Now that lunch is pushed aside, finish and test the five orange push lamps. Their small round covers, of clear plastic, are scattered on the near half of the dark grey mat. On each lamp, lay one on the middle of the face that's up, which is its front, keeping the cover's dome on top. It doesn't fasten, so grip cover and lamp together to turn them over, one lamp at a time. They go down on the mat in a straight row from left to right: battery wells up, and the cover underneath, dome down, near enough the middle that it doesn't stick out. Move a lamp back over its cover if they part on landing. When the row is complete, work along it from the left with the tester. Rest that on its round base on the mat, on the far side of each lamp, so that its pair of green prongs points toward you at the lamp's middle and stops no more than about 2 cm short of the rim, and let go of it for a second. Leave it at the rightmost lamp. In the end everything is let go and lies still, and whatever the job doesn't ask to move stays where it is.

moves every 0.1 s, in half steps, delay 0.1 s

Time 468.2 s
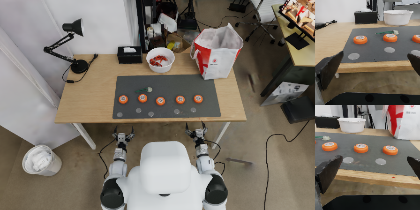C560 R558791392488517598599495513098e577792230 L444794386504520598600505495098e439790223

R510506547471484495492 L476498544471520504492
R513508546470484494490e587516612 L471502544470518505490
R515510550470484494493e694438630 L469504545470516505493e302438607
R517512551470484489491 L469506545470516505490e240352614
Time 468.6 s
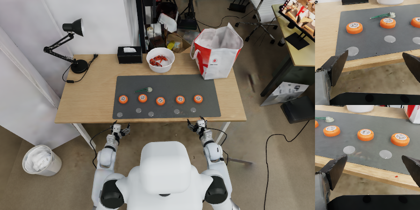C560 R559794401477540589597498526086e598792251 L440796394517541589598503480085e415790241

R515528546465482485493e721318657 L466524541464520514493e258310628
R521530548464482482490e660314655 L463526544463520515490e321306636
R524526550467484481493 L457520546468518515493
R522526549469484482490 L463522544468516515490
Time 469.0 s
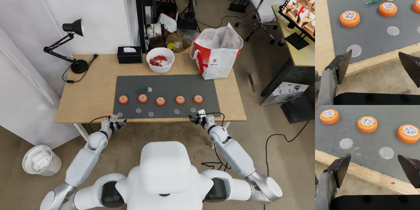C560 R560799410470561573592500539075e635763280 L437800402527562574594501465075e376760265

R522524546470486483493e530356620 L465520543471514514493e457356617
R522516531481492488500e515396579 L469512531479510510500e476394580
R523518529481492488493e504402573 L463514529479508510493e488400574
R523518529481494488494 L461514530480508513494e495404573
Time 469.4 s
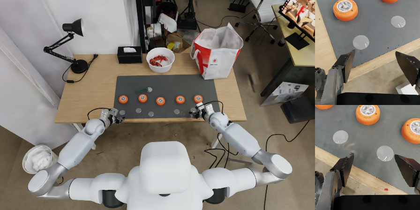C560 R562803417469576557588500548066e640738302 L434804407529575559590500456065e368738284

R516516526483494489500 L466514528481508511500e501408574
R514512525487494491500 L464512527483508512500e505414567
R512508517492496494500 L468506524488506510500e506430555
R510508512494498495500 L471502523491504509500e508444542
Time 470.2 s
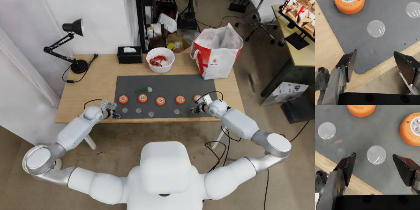C560 R564808423472586543584500554062e636720317 L428808413526586544586500449061e370719301

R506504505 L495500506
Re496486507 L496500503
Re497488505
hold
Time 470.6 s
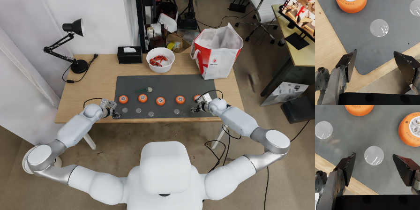C560 R565808424473586543584499554062e635717320 L428809414526587543586500448061e370717303

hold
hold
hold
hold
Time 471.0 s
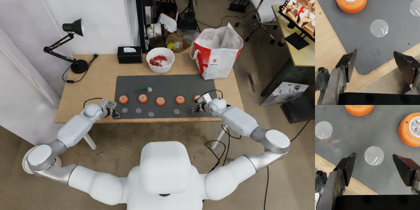C560 R565808424473586542584500554062e635717320 L428808414526587543586500448061e370717303

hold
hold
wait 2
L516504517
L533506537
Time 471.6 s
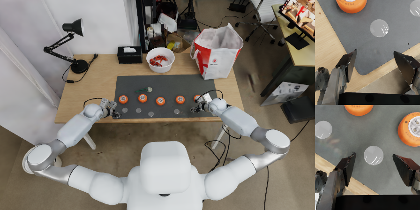C560 R565808424473586543584499554062e635716320 L428809414526587543586500449061e371717304

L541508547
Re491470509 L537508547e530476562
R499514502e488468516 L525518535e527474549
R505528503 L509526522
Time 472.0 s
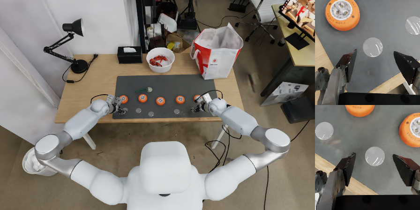C560 R565809424473586543584500554062e634714321 L437810423527586542585499448061e375715314

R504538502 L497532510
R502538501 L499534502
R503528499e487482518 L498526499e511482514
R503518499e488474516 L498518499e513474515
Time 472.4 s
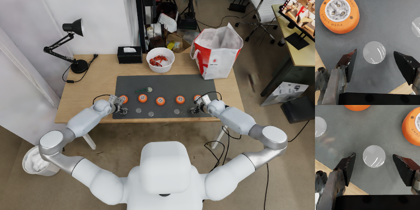C560 R565815425473586543584500554062e633713323 L438816424527587543586499448061e378714319

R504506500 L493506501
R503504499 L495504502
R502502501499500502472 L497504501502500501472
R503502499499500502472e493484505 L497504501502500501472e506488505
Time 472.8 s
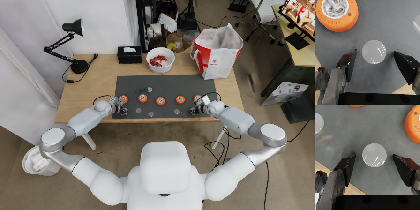C560 R565816425473586542584500555055e631711325 L438817425527586543585499448054e379711321

R503502499498500499479e493484505 L496504498499500502479e506488505
R502504496498500499494 L493506496498500504493
R502504496498502499494 L493506496499500502494
R502504496500502500494 L495506497500500500494
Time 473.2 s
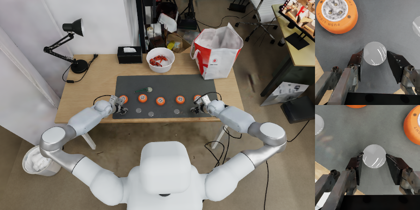C560 R565816425473586542584500554040e631709326 L438817425526586543585500448040e380709321

R504482504500500500504 L491484504499500502504
R510460512 L490462511
R522438542500496500500 L490436538500502500500
R532428565e478454518 L493420559504504497500e527450522
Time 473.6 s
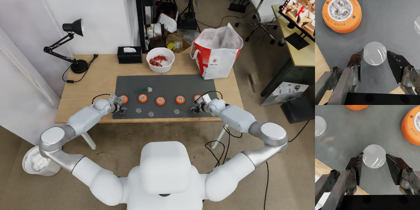C560 R566812425472587540583501555040e630708326 L437813426526587541585500447040e380708322

R538452577505498498500e469458531 L487444572504504500500e537454538
R534480566505496498500 L481476564502504501500
R534502548 L481498551500504500500
R526500542 L485498544
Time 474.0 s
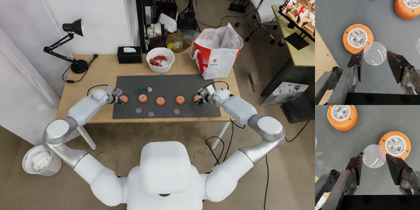C560 R571805437470586541581501558040e626702330 L435805437528587541583499444040e386702328

R518498531501500498500e474480525 L491498531e529480528
R514498525e472476524 L496498525502502501500e530476526
R515496523501498498500 L492498521
R513494522 L492498521
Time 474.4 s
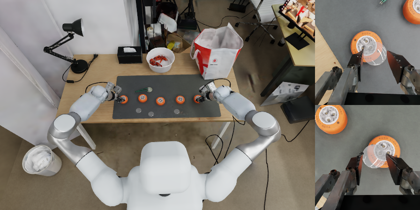C560 R574806442470587540581501559040e622700335 L433806443528587541582500443040e391700333

R512496521 L497500519
R511498519 L500500518500502500500e522488518
R509498518e479484516 L500498518e526484520
R509496518501498498500e476480517 L496496518
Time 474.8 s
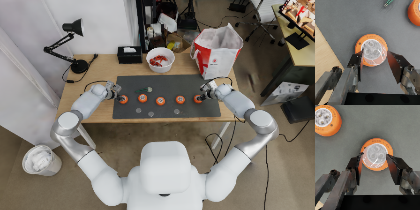C560 R575806446470587540581501559040e619700337 L433807446529587540582499443040e394700336

R508492511 L494494513
R507490508 L501494507
R504492506 L504496502
R502494505 L504496502
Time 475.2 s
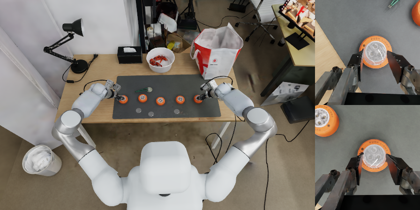C560 R576806447470587539580500560040e617698339 L432807447528587540582500443040e396700337

R502494505 L504494502
R500494504 L504496502
R501496503 L505494503
L504496502
hold
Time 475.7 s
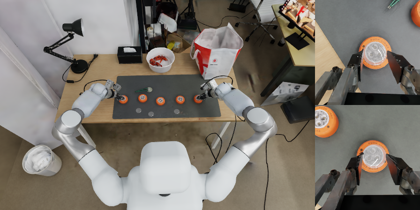C560 R576806447470587540580500560040e617698339 L432807447528587541582500443040e396699337

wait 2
R499508502 L503508499
R498518504 L503518499500502500500
R497526501 L501526498
R496526500 L496526498
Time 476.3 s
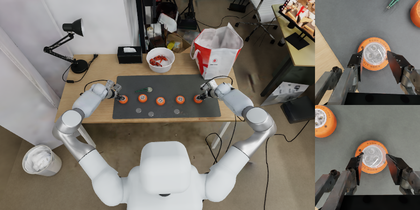C560 R577807448471587540580499560040e617699339 L433808447529587541582500442040e396700338

R496518500 L496520500
R496514498 L496516500
R498508499499500502518 L496510500502500501518e508494506
R498504499499500502518e493494505 L496504500502500501518e507492504
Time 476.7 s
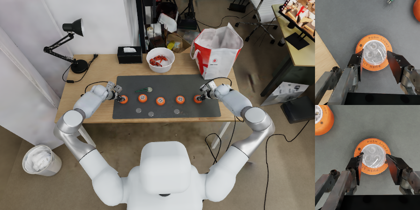C560 R576811448471587540580499560042e616700340 L433812447530586541581499442041e396701339

R496502498500500500514e493492505 L494502499499500502514
hold
hold
hold
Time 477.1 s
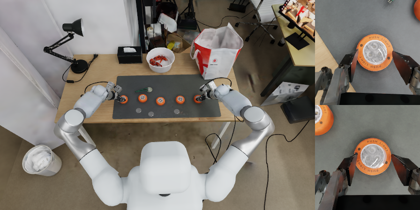C560 R576811448471587540580499560057e615699341 L433812447529586541581500442056e397700339

hold
R485484490 L509484491
R473466482 L523466480500498500500
R455460473501502503500 L543458468
R445466466 L556464459501498498500
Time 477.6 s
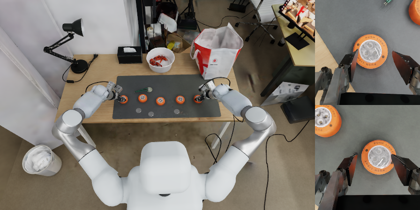C560 R573807446471587540580499559057e616697339 L435808445528587541582500443057e396698337

R443474463499502502500 L558474455
R441482462e496470491 L561484454500498500500
R438492458e491472496 L562494452e504470488
R439502456499500497500 L566498448499498497500e508470493
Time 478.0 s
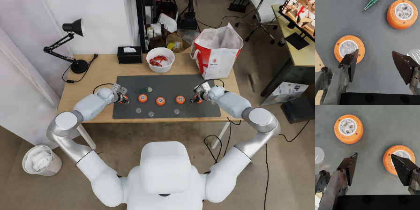C560 R562802439471586541582500558057e617692336 L445804437527587542584501446057e394693333

R439502456500502500500 L559508449
R433500455 L558518451500498500500
R435498456500502500500 L560520452
R439506461e479484510 L550522462
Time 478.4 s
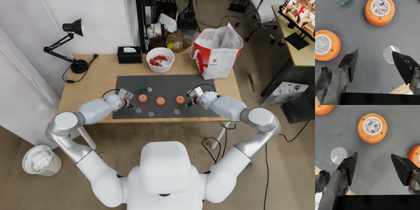C560 R550803431472587542583500556057e615690336 L455806428526586543585501448057e395690332

R444512465e478488513 L533522474
R459516471498500499500 L520522483
R470514476 L518516487498498499500e513496511
R475510483 L514512489e513494509
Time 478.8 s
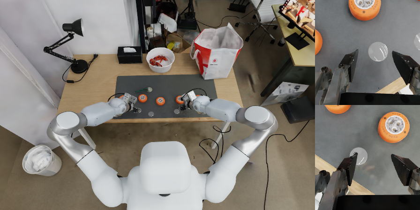C560 R540805425473587542583500555057e612688338 L461810424526586543585500448057e396691333

R482512487 L507504495
R486514488500502500500
R487514489
R489514490
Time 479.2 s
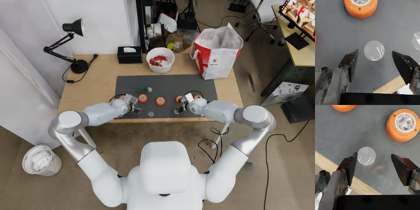C560 R537807422473587542584500554057e611689340 L462811423526587542586500448057e397690334

R490512493
R490512493
R490512493
R494508495
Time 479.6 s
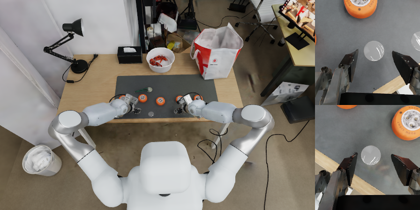C560 R535809421473587542584500554057e610689341 L462811423526587543586500448057e397690334

R497504496
hold
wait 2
R497512501 L501512503
R496522503 L501522503
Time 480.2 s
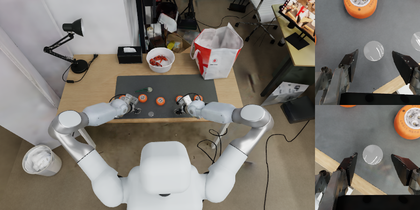C560 R534810421473587542584500554057e609690342 L463811423526587543585500448057e398690335

R498528504 L498530504
R499528506 L497530505
R500520504 L498522504
R501512503 L497516501
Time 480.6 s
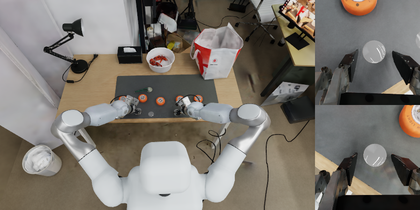C560 R534816421473587542584500554057e608692344 L463816423526587542585500448057e399692337

R503506504 L496508503
R504504502 L497506501
R504502502500500500477 L497504501502500501476
R502502501500500500477 L497504501500500500476
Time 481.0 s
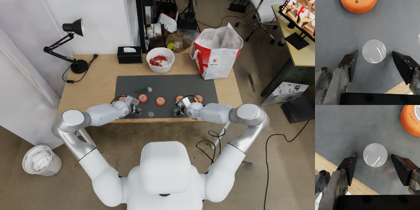C560 R534816421473587542584500554052e608693345 L463817424526586543585500448051e399693337

R501502498500500500482 L496504498500500500483
R500504496500500500494 L494506499499500502494
R502504496500500500494 L494506499499500502494
R501504498500500500494 L494504499499500502494
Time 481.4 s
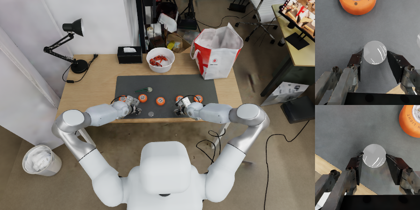C560 R534816422473586543584500554040e608693345 L464817424527586543585500448040e399693337

R504482506500500500504 L496482507499500502504
R506460514 L498462517
R516438544500498500500 L512440548501506498500
R521430571502496501500e504484488 L522432573504510497500
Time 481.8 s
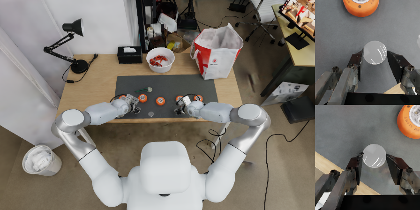C560 R534812422472587540583501555040e608692344 L463813425526587541585500447040e400691338

R528452583504496500500e495498502 L517454582504508500500
R524480572 L514480572
R523500556503498499500 L513498555500504500500
R517502542 L509500545
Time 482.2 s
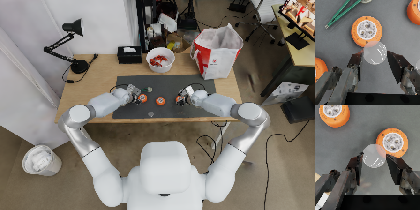C560 R538805436470586540581501558040e607691344 L467807439528587540582500442040e407691343

R515500532 L508496533501504498500
R512498526501498498500e479490512 L507498526
R511498523e477488511 L506498523
R513496524 L508498520e527492513
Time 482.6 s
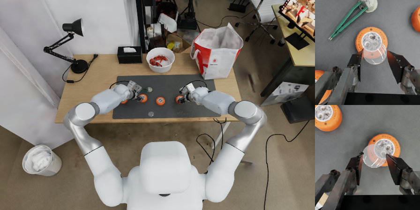C560 R540806440470587540580501559040e604691346 L468807445529587540581500441040e410692346

R509496522 L507498517500504500500e528488512
R506498519 L503496517
R507498517 L501494521
R509498518501498498500e483492507 L505498516
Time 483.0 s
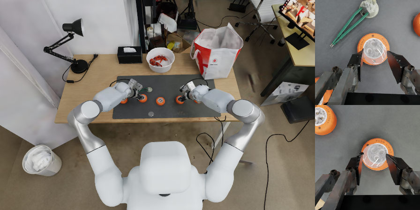C560 R541806444470587540581501559040e602691348 L469806448530587540580500440040e415692348

R505498513e481488506 L504500509
R506496510 L504498504
R504494506 L504498500e511492501
R502494505 L504498500e511490501
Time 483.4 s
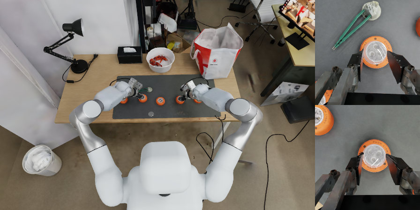C560 R542806445470587539580500560040e600690349 L469807449530587540580500440040e416693349

R502494505
R502494505
R501496503
hold
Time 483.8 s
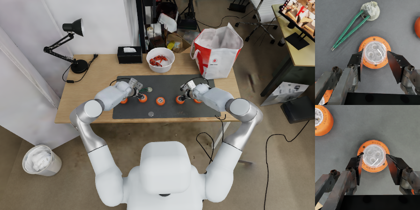C560 R542806445470587540580500560040e600690349 L469807449530587539580500440040e417692349

hold
hold
hold
hold
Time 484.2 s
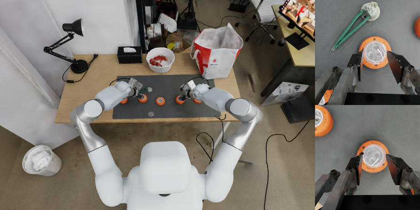C560 R542806446470587540580500560040e600690349 L469807449530587540580500440040e417692349

R499508502 L502508501
R499518502 L504518502
R500526500 L504526500
R500528500 L503528499
R502520501 L500520500
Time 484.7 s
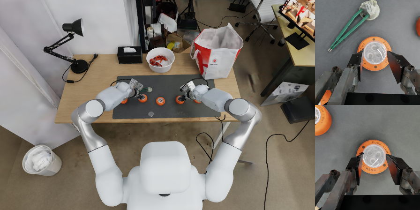C560 R541808446470586540580500560040e599691350 L470809450530587540580500439040e418693350

R502516501 L498516499
R502508501500500500518 L497508501502500501518
R500506500500500500518 L497506501502500501518
R500504500500500500514 L499504497500500500514
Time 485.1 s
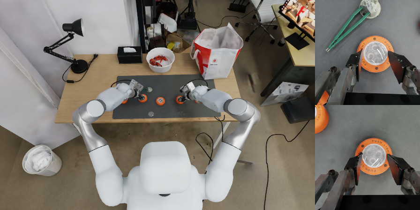C560 R542811446470586540580500560048e599693350 L470811450530586540580500440048e418695351

R501504498 L499506497
L499506497
L499504497
hold
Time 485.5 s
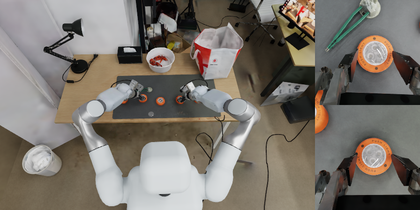C560 R542811446470586540580500560057e599693350 L470812450530586540580500439057e418694350

R487482491 L494482486502498496500
R472464484 L488462474504494493500
R450456475 L483450462504490487500
R440464468500502500500e483466494 L486452453504488482500
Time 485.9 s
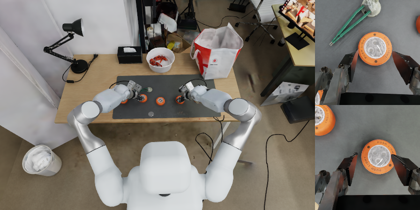C560 R538807444470587540581500559057e598690350 L468807447532585543582498442057e412692346

R436474463e479470496 L483458449504488482500
R434484463 L486472446504490482500
R436494462500502500500 L484484443505490480500
R431498459 L480492441505488480500
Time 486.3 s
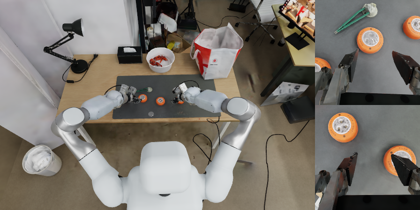C560 R527803438471587541582500558057e595686349 L464800438539578549586490449057e399689335

R429498458 L480492441504488479500
R431498459500500500500 L483490440504490479500
R431498459 L479492443504490479500e433534429
R430496461499502502500 L481492444504490479500e435542425
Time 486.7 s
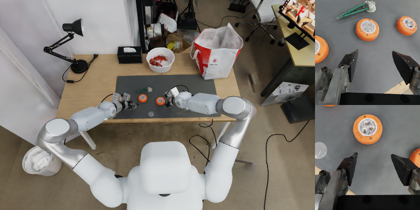C560 R514803430472587542582499557057e590684351 L459798427545570556587479456057e386692322

R430496461 L482490446504488478500
R431498459e478510513 L485490445503490477500
R434510458e479522519 L481490444503490477500
R432518457497502501500 L481488444503492477500
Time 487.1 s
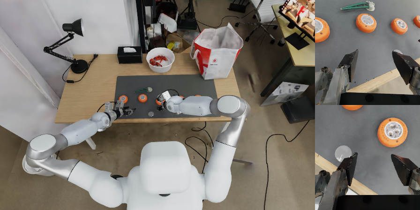C560 R500803422472586542583500555057e584685354 L454796415551560562586465463057e374701304

R434522458 L483490445502492479500
R444526468 L479488443504492475500
R461534476e487544522 L477486437504492470500e470586376
R477528484e500544518 L479492452500492478500e482576397
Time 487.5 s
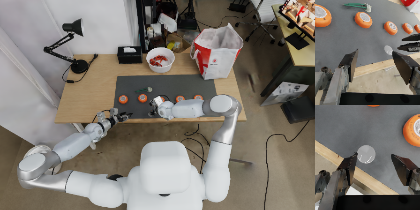C560 R489808416473587542584499555057e578689357 L449794403557549566581451467057e368712285

R487514489 L485490459501494480495
L488484461503496481495
L485492463502494483500
L491490473503496486500
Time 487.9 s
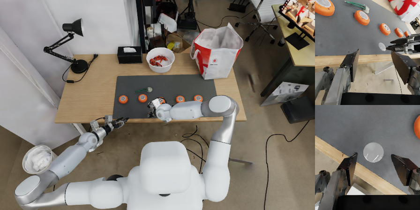C560 R487810415473587541584500555057e579693359 L445793396559542568576443470053e366724269

Re513518502 L494492481501498489500
Re514522503 L493496483500498491500
L495494484501500494500
L496496485501500494500
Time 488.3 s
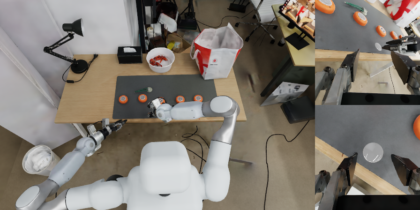C560 R487810415472587541584501554057e580695359 L444792392561538570572438471052e368731260

L495494487501498494500
L495498487499498493500
L495496487499500493500
Re512518504 L497498492
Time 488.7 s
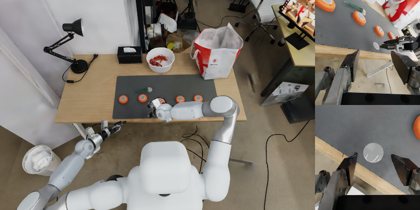C560 R487810415472587542584500555057e580695359 L443791389562535570570434471052e369733255

Re512518504 L496500498
hold
hold
hold
